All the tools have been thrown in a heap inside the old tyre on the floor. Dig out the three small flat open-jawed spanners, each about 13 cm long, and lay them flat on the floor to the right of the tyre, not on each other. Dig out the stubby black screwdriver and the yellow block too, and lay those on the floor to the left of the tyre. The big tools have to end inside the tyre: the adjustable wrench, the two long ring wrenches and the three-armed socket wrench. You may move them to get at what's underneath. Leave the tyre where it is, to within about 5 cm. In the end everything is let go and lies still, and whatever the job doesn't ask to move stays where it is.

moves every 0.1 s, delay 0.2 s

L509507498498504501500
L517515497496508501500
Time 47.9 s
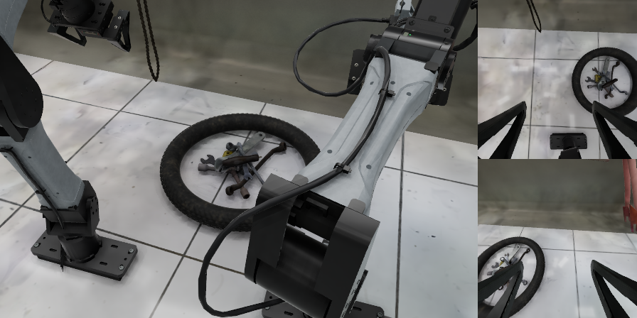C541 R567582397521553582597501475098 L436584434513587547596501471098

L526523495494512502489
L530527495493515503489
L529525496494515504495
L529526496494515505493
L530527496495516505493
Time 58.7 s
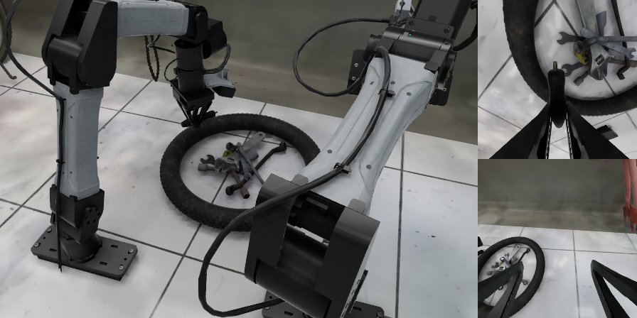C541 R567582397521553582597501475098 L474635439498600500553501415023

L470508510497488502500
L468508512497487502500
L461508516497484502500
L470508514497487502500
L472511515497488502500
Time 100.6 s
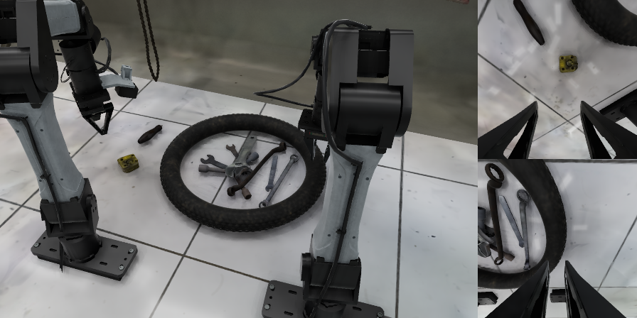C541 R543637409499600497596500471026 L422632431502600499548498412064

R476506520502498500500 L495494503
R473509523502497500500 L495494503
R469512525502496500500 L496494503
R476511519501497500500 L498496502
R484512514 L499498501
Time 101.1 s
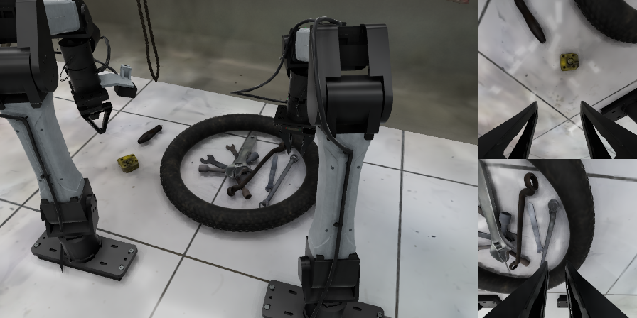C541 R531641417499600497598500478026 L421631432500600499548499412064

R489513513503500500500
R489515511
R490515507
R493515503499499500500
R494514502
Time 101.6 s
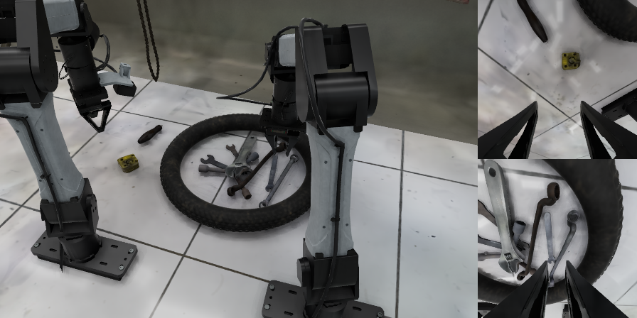C541 R526646422499600499598501480026 L421630432499600500548500412064

R495513501
R494512502
R493512501
R494512501
R495510499
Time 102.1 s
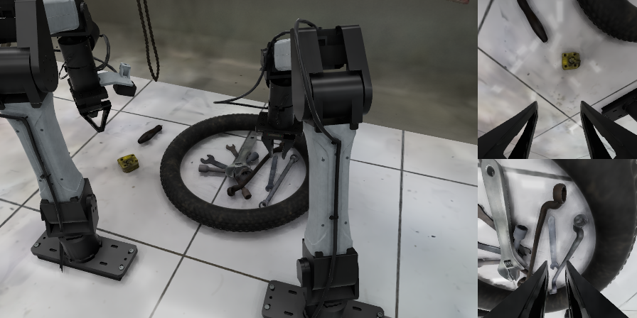C541 R524649424499600499598500481026 L421630432499600500548500412064

R497508499
R497506498
R497506498
R497506498
R497506498
R498506497
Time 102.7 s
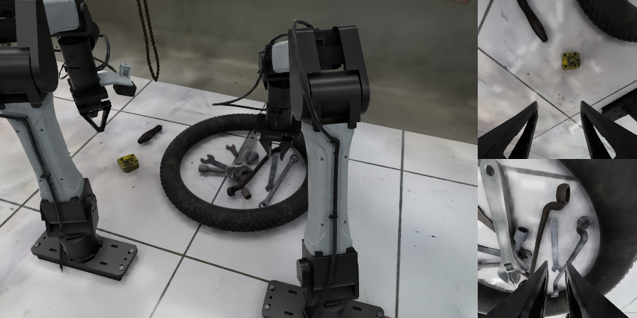C541 R523650424499600499598501480026 L421630432499600500548500412064

R500505497
R500503498
hold
hold
hold
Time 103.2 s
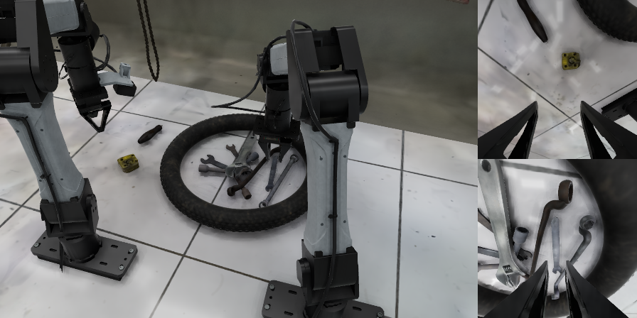C541 R523651424499600498598500480026 L421630432499600500548500412064

R500507500
R500513500500502500500
R500517499
R500516498
R500510499
R500508500
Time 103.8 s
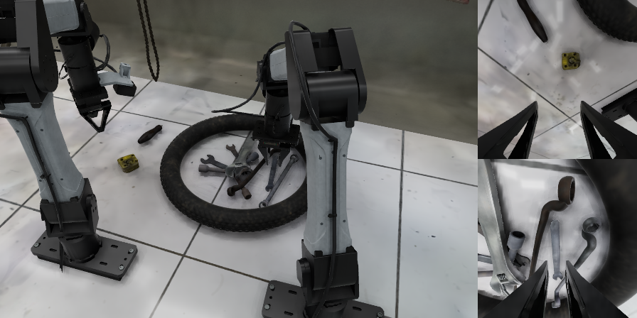C541 R523656424499600498598500479026 L421630432499600500548500412064

R500507500
R500508500
R500509499
R500509500
R500509499
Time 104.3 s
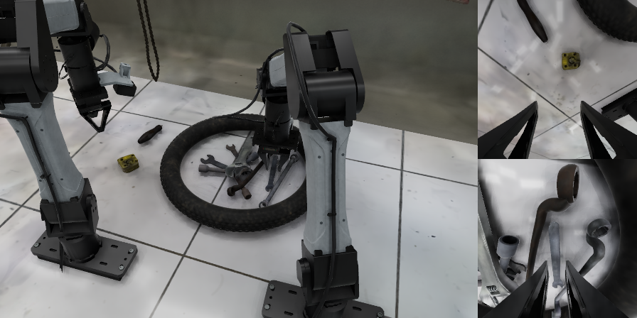C541 R523660424499600498598500479026 L421630432499600500548500412064

R500506499
R500503499
R500503499
R500503499
R500503499
R500504499
R500504499
R500503499
R500503499
R500504499500500500474
R500504499500500500474
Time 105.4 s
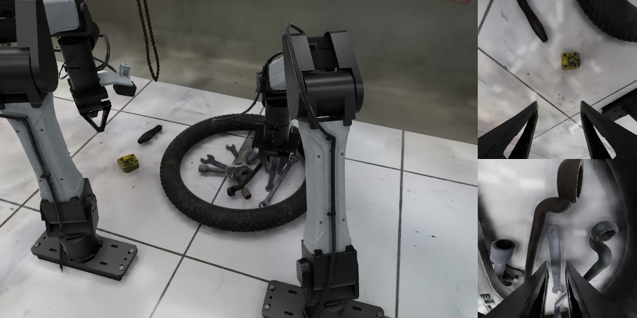C541 R523661424499600498598500479026 L421630432499600500548500412064

R500503497499500500485
R500503497499500500485
R500503497499500500485
R500493500
R499482502
R499467504
R498453509
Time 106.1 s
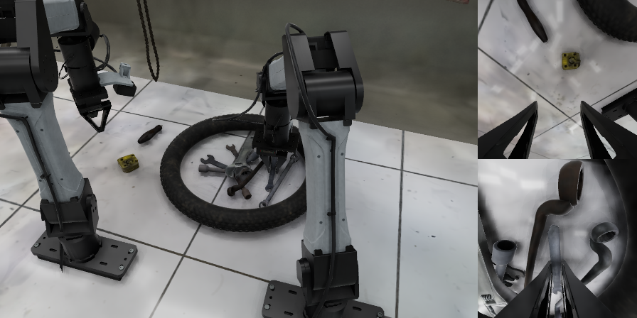C541 R523661423500600497598500479016 L421630432499600500548500412064

R497444514506500501490
R497438515508500501490
R497448515509500501490
R498461515510500501490
R498472511508500501490
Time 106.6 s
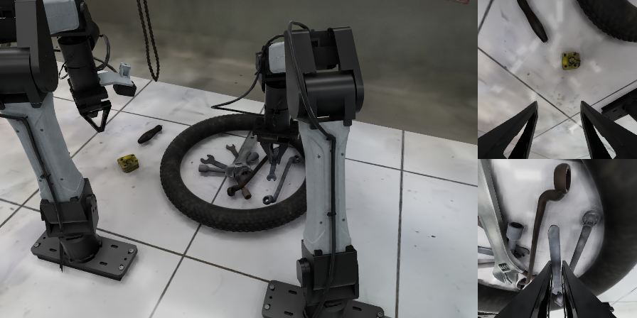C541 R523648423500600492598498479016 L421630432499600500548500412064

R499477507506500501490
R499477508506500501490
R499477508506500501490
R499480508506500501490
R499486505505500501490
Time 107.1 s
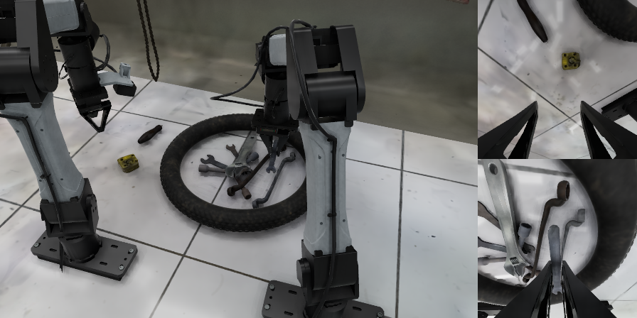C541 R523645424500600495598499479016 L421630432499600500548500412064

R500493502
hold
hold
hold
hold
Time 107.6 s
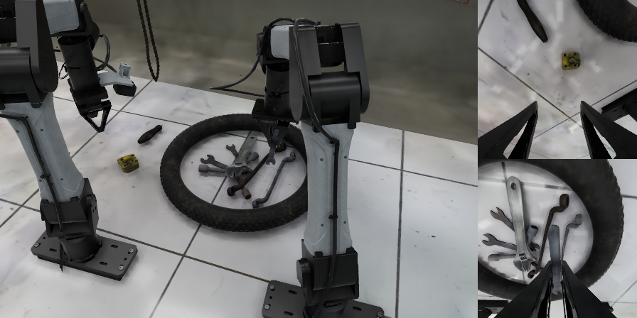C541 R523641425499600499598501478016 L421630432499600500548500412064

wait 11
R513501495
R525501491
R537501485499500499490
R543500484
R543499484501499500490
R529500489
R529501488500497499490
R532502487500497499490
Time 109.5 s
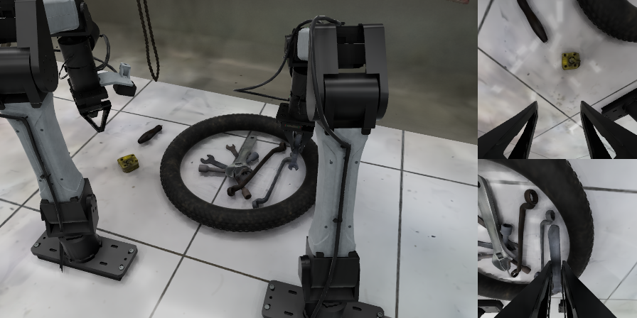C541 R538641420499600498596501473016 L421630432499600500548500412064

R539502484
R530501488
R529501488500497499490
R533502486500497499490
R540502484
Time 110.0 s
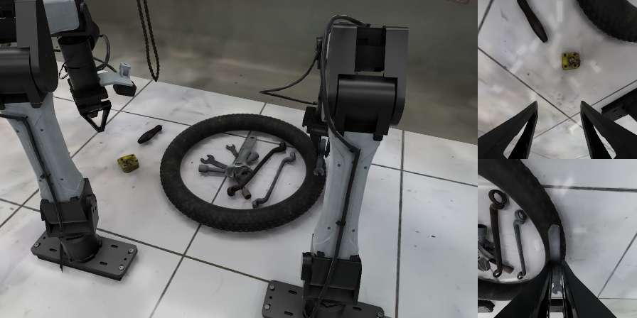C541 R550641416498600498596501473016 L421630432499600500548500412064

R530501487
R529501487500496499490
R533502486500496499490
R540502483500497499490
R529502487
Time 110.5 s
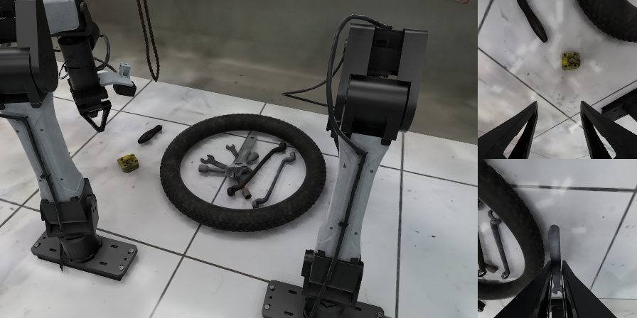C541 R563641412498600498596501472016 L421630432499600500548500412064

R528503487500496499490
R532504486500497499490
R540505484
R529504488
R524516492500496500490
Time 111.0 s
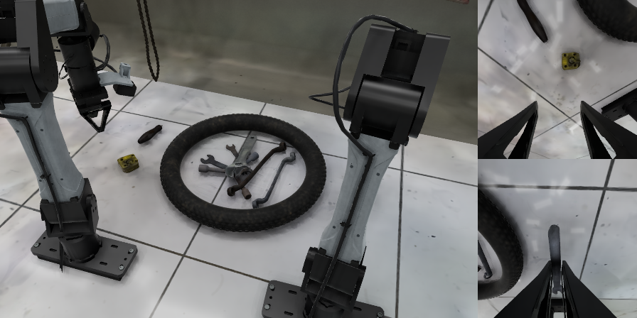C541 R578641406498600499595502469016 L421630432499600500548500412064

R524526494500496500490
R524534490498497501490
R515534486495497502490
R505534489495497502490
R500532493496497502490
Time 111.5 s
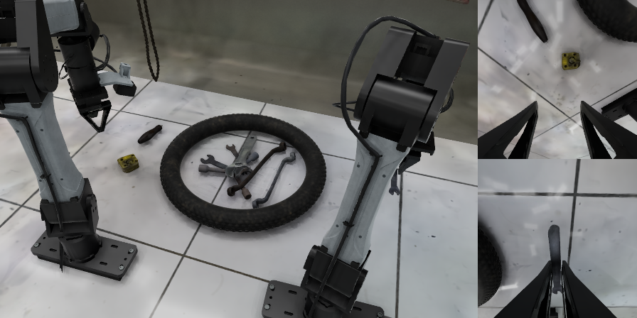C541 R588646404500600503595501470016 L421630432499600500548500412064

R499533492495498502490
R498532491495498503490
R498528491495498503490
R498525492496498502490
R498524492496499502490
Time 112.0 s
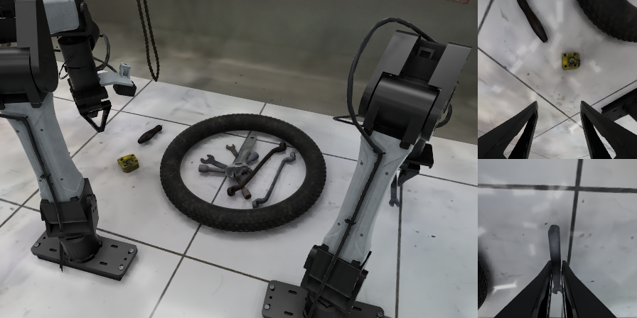C541 R589653404500600502596501471016 L421630432499600500548500412064

R498523491496499502490
R498523491496499502490
R498523491496499502490
R498520491496499502490
R498517491496499502490
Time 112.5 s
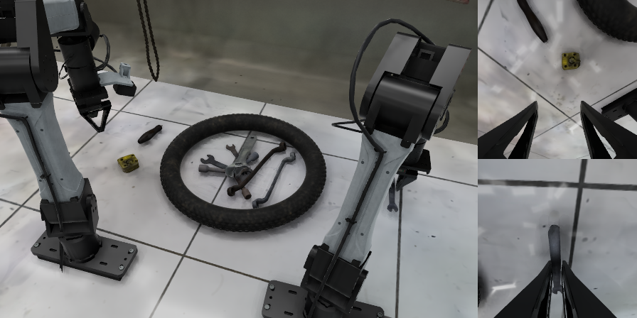C541 R589656404500600503596500471016 L421630432499600500548500412064

R498515491496499502490
R498515491496499502490
R498515492496499502490
R498512493496499502490
R500506496
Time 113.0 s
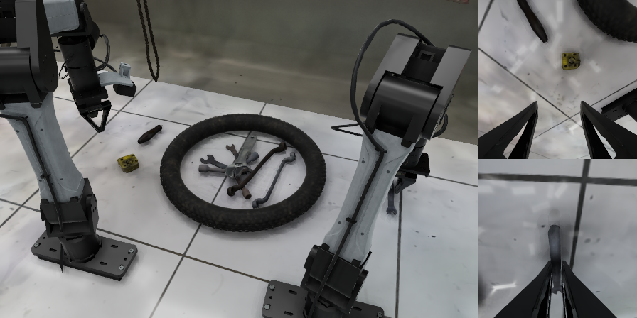C541 R588659403499600501596501472016 L421630432499600500548500412064

R501502498
hold
hold
hold
hold
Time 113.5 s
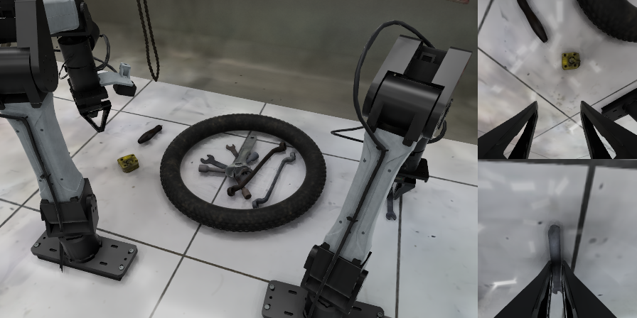C541 R589661402498600499596501472016 L421630432499600500548500412064

R500500500500500500514
R500500500500500500514
R500500500500500500512
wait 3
R500484500
R500469500
R499447504502499499500
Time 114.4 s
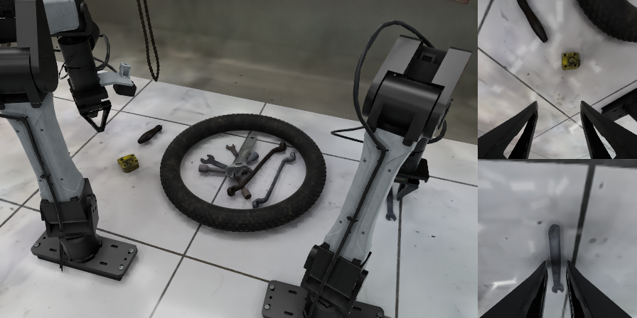C541 R588661402498600498596502472029 L421630432499600500548500412064

R502428514506498496500
R492432521509493494500
R480447524510488494500
R468463521506485496500
R462474519505484498500
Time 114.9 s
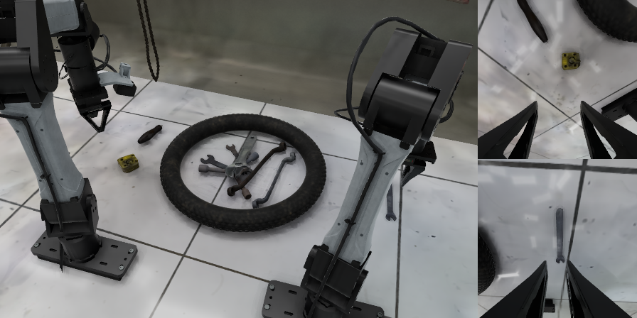C541 R584644401497600496597502477029 L421630432499600500548500412064

R462479520505484498500
R462481518506484498500
R459484516505484498500
R457487514504484499500
R457489512503484499500
